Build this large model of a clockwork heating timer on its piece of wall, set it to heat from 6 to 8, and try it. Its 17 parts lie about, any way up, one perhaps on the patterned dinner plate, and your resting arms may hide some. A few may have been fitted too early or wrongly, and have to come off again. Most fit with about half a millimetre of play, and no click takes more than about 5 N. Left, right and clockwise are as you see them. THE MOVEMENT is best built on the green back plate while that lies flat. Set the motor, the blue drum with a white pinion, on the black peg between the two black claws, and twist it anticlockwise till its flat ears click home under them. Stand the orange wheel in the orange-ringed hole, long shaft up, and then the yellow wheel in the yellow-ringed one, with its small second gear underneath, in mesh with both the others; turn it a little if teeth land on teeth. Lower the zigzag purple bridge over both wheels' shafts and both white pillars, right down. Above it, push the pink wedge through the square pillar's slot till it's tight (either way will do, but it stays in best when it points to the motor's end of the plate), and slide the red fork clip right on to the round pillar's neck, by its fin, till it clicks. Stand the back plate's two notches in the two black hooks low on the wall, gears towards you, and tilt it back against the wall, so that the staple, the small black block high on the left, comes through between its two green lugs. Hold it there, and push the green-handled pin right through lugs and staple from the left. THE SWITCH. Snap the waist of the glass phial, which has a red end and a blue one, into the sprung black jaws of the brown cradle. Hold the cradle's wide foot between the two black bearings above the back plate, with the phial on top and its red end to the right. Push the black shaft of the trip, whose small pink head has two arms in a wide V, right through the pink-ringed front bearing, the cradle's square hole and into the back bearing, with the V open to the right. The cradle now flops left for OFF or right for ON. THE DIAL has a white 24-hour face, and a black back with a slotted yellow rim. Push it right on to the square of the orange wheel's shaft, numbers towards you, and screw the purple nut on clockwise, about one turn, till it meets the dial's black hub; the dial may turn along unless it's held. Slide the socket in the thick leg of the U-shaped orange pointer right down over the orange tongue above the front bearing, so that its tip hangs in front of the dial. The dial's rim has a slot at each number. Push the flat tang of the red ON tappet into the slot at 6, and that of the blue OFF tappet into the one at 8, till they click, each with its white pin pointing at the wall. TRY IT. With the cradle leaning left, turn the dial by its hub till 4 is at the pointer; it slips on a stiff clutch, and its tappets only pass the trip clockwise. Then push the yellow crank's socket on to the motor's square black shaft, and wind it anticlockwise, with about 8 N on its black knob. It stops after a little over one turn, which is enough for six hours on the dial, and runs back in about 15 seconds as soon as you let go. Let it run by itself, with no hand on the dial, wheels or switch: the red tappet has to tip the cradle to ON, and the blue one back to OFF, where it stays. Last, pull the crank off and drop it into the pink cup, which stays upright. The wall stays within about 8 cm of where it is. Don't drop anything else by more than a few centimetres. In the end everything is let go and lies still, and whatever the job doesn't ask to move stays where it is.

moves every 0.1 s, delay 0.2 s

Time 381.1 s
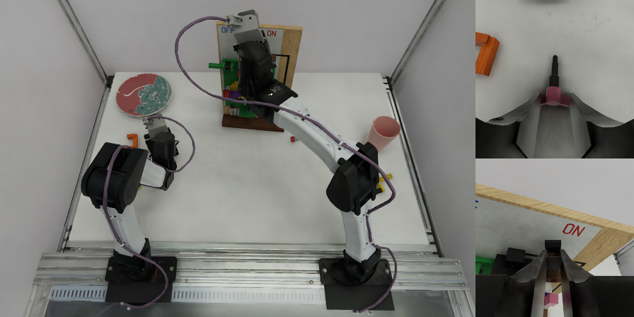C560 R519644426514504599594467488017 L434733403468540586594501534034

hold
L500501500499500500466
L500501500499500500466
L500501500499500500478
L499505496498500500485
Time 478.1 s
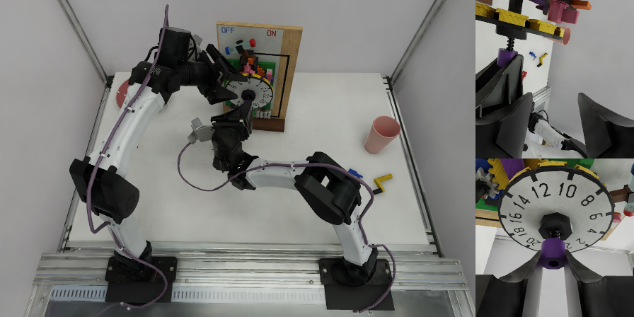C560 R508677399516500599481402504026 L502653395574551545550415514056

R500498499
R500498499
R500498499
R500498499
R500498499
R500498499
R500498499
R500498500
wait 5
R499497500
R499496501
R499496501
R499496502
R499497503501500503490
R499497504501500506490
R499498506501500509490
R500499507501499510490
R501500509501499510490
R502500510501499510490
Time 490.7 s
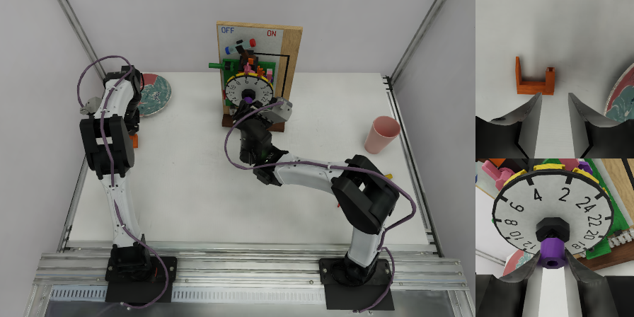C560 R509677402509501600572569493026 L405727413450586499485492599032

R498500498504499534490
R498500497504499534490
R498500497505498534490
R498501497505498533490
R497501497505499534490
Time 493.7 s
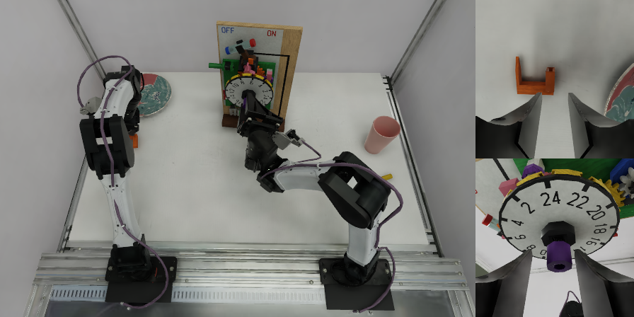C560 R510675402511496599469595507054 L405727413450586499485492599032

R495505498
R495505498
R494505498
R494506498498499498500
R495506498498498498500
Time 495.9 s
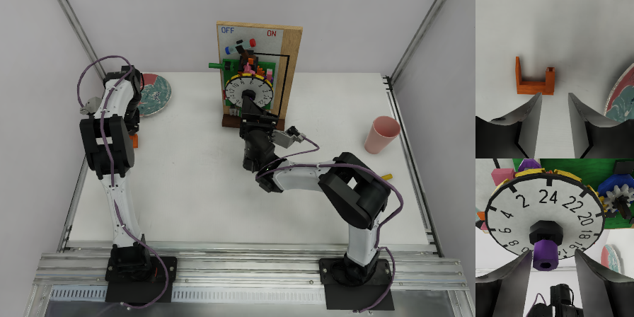C560 R509680402512500599511599499054 L405727413450586499485492599032

R502487499493502427500
R502490498492502426500
R504492497491503425500
R505492498491503424500
R506494499492504424500
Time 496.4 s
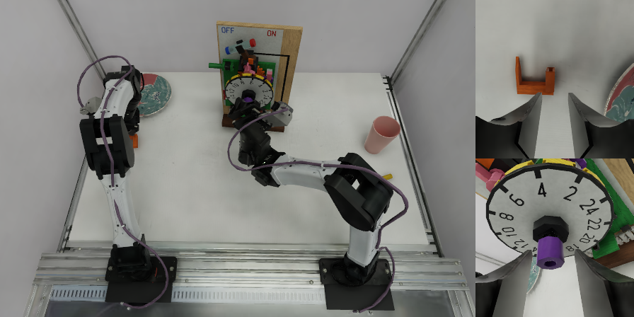C560 R508678403510499599580559492054 L405727413450586499485492599032

R507500499491505423500
R506505500490506422500
R506508500490506422500
R506504499490506423500
R507500499491506424500
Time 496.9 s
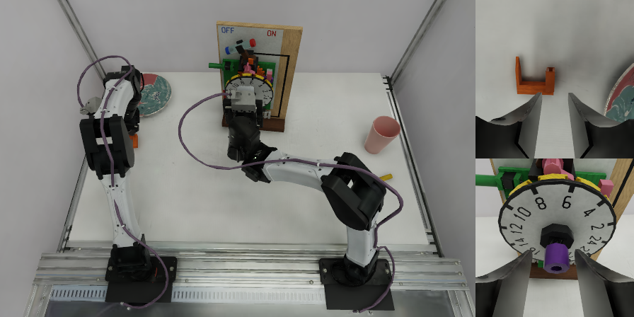C560 R508676403510499599597476490054 L405727413450586499485492599032

R507497499492506425500
R506495499492505425500
R505494499493505426484
R503491499494505428484
R502490498495505429488
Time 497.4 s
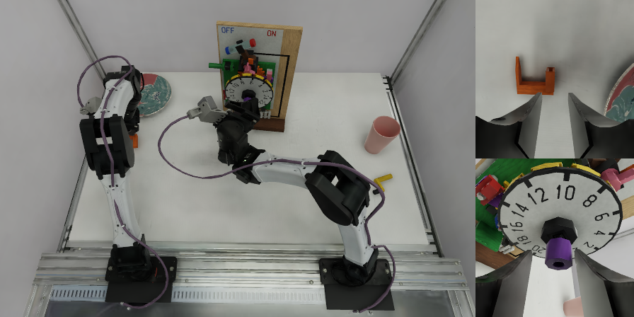C560 R509679403511501599548412496052 L405727413450586499485492599032

R501491498494504429500
R501493497496504448500
R502496496498504467500
R502499497500503484500
R502502497500503492500
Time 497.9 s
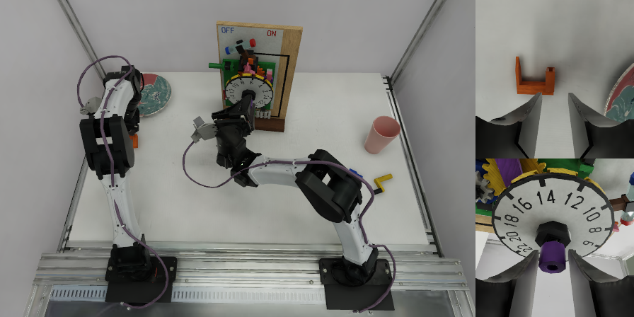C560 R509676403512499599472404503038 L405727413450586499485492599032

R503504497500503496500
R503504498501503498500
R503504498
R502504498
R501503499
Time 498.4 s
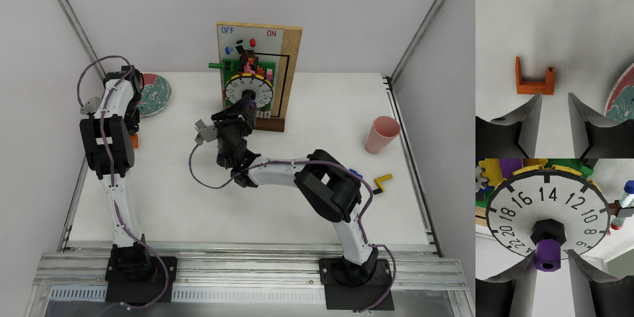C560 R509675403514497599462408503038 L405727413450586499485492599032

hold
hold
hold
hold
R499501500499500501483
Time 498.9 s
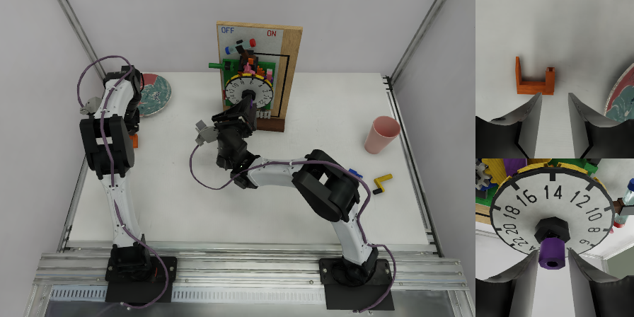C560 R510676402515497599462408503038 L405727413450586499485492599032

R499501501499500501483
R499501501499500501488
R499501501500500500494
R499501501500500500494
R499500501500500500494
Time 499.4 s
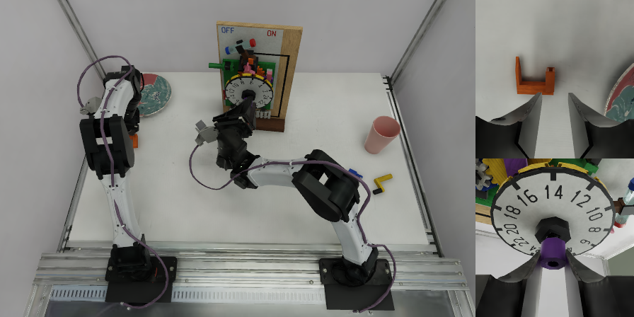C560 R510676402515497599462407503027 L405727413450586499485492599032

R499501501501499511505
R499501501503499523500
R499501501504498532500
R499501501504498537500
R499500501504498539500
R499500501504498540500
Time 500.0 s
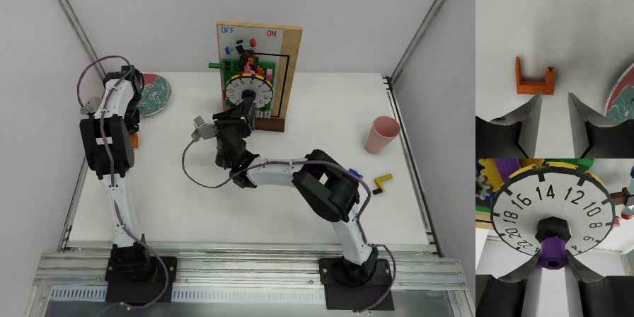C560 R510677402516497599486401499027 L405727413450586499485492599032

R499500501504497541500
R499499502504497541500
R499499502505497542500
R499498502505496543500
R499498502505496543500
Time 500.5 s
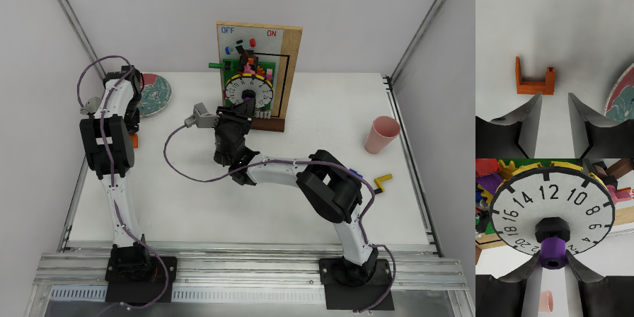C560 R510677402517498599527404493027 L405727413450586499485492599032

R499498502505496543500
R499497502505496542500
R500497502505496542500
R501496502505496542500
R501496502505495542500
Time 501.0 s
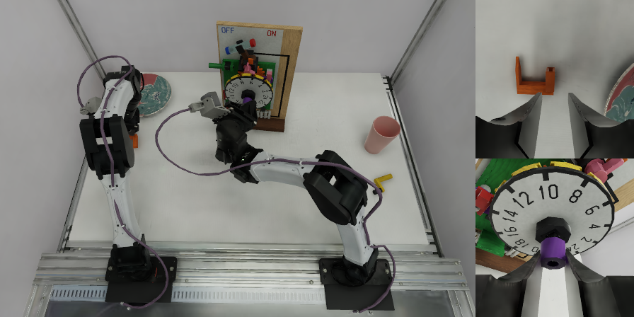C560 R509677402517499599570430487027 L405727413450586499485492599032

R500496502506495543500
R500496502506495543500
R500495502506495543500
R500495502506495543500
R501495502506496543500
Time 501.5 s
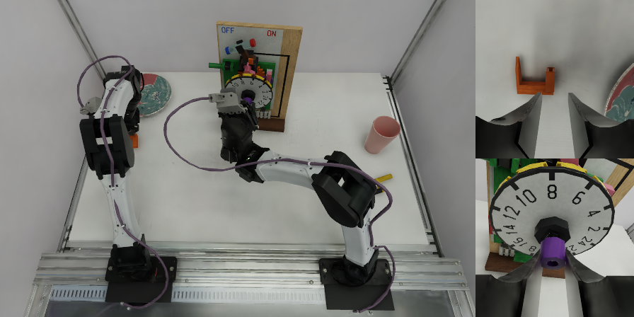C560 R509678402516500599596476485027 L405727413450586499485492599032

R501495502506496543500
R502495502506496542500
R502495502507496542500
R502495502507496543500
R502495502507496543500
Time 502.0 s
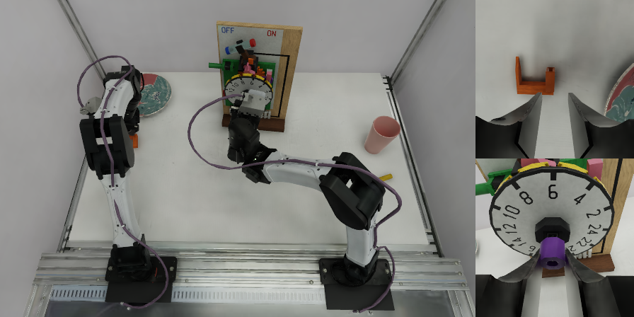C560 R508678402515500599597521486027 L405727413450586499485492599032

R503494502506496543500
R503495502506496542500
R504495502506496541500
R505495502506497541500
R505495502506497541500
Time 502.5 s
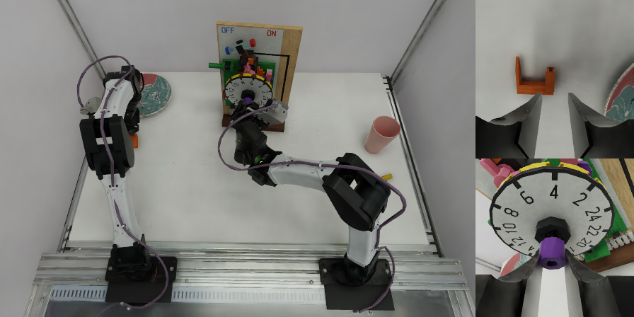C560 R508678402514499599571570491027 L405727413450586499485492599032

R505495502505497541500
R505496502506496541500
R506496502506496541500
R506496502506497541500
R506496503506497541500
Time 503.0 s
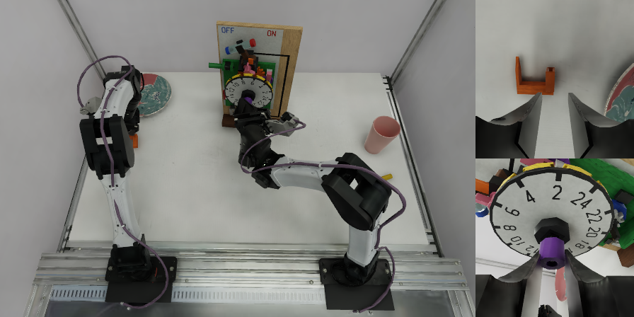C560 R507677403513498599534594497027 L405727413450586499485492599032

R506496503506498541500
R507497503507498542500
R507497504507499542500
R507497504507499543500
R507498503505499531500
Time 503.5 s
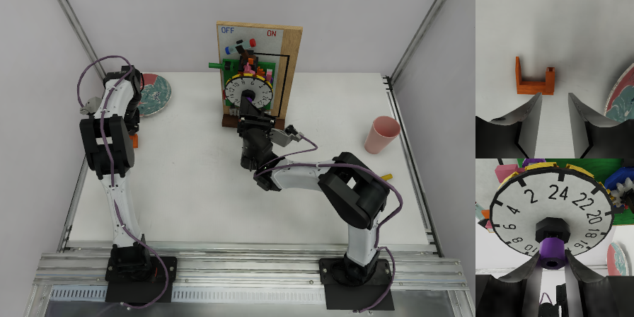C560 R507677402512498599481598504027 L405727413450586499485492599032

R507498503503499520500
R507499503502500510500
R507499503501500505500
R507499503
R506500503
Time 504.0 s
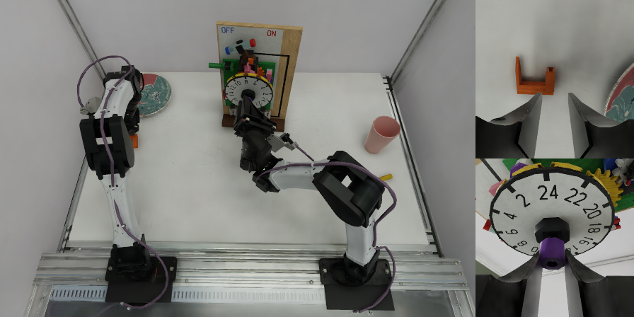C560 R507676403512498599457590507027 L405727413450586499485492599032

R506500503
R506499503
R506500503
R505500502
R505499502
